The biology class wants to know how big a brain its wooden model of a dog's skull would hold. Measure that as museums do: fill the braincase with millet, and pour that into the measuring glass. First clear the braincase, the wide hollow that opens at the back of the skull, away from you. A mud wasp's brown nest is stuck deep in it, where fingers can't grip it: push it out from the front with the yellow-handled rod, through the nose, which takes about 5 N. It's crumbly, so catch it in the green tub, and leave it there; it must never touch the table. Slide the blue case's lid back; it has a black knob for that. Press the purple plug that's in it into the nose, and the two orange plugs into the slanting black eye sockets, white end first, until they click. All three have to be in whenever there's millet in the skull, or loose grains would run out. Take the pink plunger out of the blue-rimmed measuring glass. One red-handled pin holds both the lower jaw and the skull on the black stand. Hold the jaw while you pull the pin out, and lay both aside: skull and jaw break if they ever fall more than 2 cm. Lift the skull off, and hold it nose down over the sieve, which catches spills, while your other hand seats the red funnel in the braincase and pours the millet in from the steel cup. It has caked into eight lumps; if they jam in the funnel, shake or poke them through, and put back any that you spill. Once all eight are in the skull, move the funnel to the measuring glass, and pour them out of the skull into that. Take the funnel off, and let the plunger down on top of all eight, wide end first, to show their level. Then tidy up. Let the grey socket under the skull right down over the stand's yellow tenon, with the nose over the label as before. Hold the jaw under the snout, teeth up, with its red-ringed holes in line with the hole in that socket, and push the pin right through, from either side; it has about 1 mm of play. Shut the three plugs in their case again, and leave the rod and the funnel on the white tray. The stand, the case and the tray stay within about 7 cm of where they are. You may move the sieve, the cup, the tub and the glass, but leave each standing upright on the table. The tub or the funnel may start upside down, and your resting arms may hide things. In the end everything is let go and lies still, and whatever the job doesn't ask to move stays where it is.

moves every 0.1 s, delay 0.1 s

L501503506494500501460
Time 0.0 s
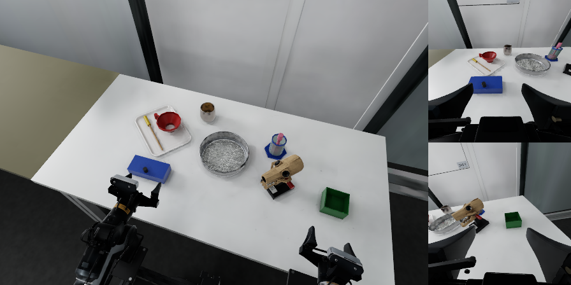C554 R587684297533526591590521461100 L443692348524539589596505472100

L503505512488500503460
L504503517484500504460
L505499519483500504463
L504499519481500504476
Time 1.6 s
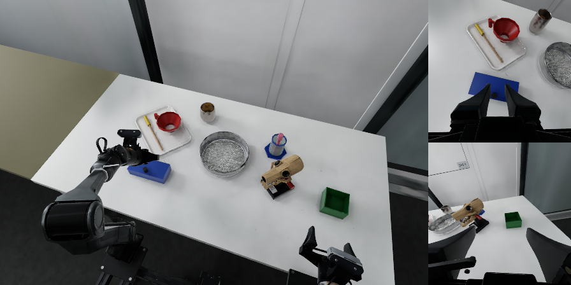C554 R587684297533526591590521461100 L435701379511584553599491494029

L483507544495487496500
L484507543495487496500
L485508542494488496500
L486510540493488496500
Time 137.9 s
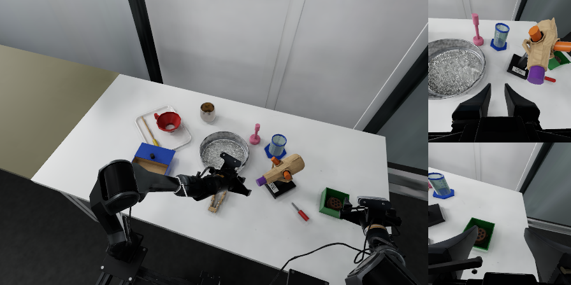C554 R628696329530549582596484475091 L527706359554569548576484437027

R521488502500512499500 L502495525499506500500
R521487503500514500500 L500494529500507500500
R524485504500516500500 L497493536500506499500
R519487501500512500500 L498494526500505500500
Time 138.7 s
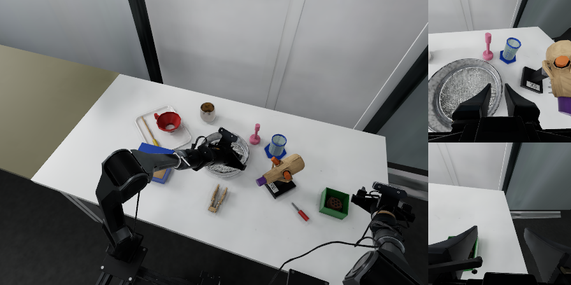C554 R640690333549550571586487451091 L525702381557568546572485432027

R506493502500510506500 L491494524500505499500
R503494504499511508500 L488494526500505499500
R502494505499512510500 L484493531501506500500
R502495503500510507500 L488494522500504500500
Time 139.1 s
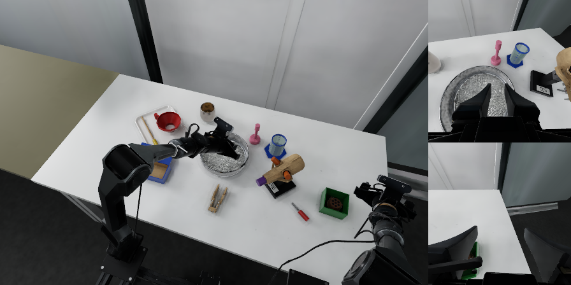C554 R642688335552554566581492442091 L520701391558568545570487430027

R498498503500509509500 L487494521501505500500
R493500505499509510500 L483495523501506500500
R490501507498509513500 L479495528501506500500
R493502504498507509500 L484495521500504499500
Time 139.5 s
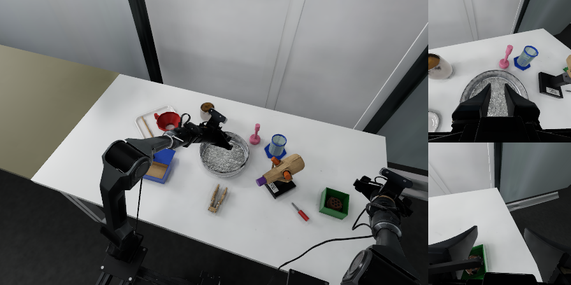C554 R641687337553559561575500434091 L515700401558568545569488428027

R489503505498507511500 L483495519501505500500
R484504507498507512500 L479495520501506500500
R480504510499507514500 L474495524502506501500
R486503506499505510500 L480495517501505500500
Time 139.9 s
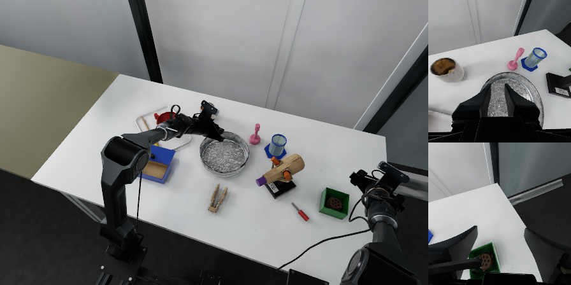C554 R637688340550566557570508429091 L507699410559567544567489427027

R483504506498505511500 L479496516501505500500
R478504508498504512500 L475496517501505500500
R473504510498505515500 L470497520502506501500
R480503506498504511500 L477497514501505500500
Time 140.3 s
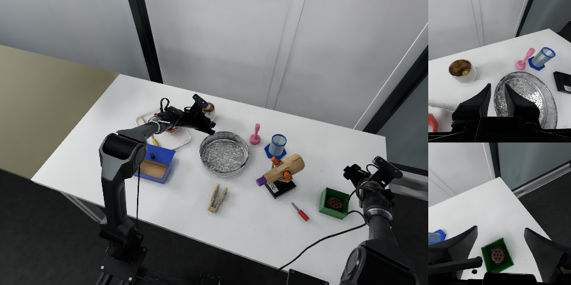C554 R630688344544572554565516426091 L499699417559567544566491425027

R478502506498503512500 L477497512501505500500
R474502507497502513500 L474497512501505500500
R468501509497502515500 L468497515502506501500
R476502505497501511500 L475497511501504500500
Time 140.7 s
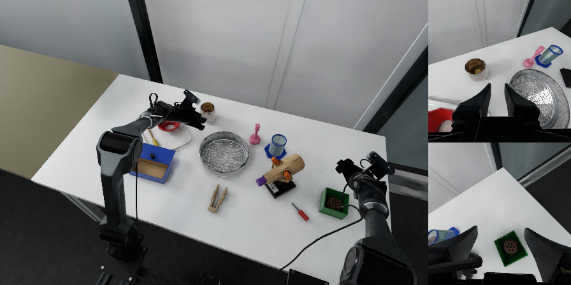C554 R623689347535577553559525423091 L490699424560567544564493424027

R474501505497500511500 L474498509501505500500
R470500506497500513500 L471498509501505500500
R464498507497500516500 L466498511501506501500
R473499505498499512500 L474498507501504500500
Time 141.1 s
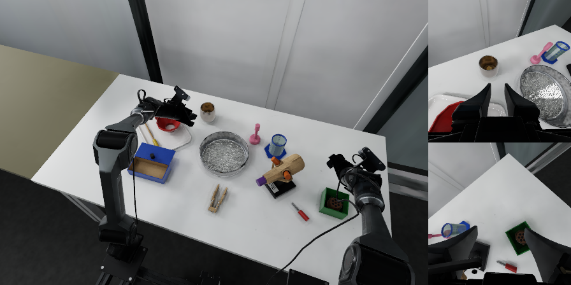C554 R614689350525582551555532423091 L480700429560567544563495423027

R471498503497499512500 L473498506501504500500
R466497504497498513500 L470499505501505500500
R460495505496498515500 L465500507501506500500
R470496503497498511500 L473499504501505500500
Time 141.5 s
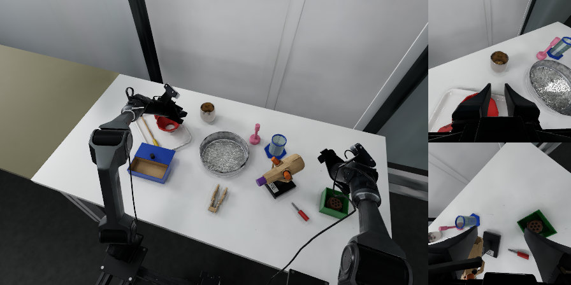C554 R604688353512585551551538423091 L469700433560567544562496422027

R470495502497498511500 L472500502501504500500
R466493501496498513500 L469501501501505500500
R460491502496498515500 L464501502501505500500
R469493500497498512500 L472500501500504500500
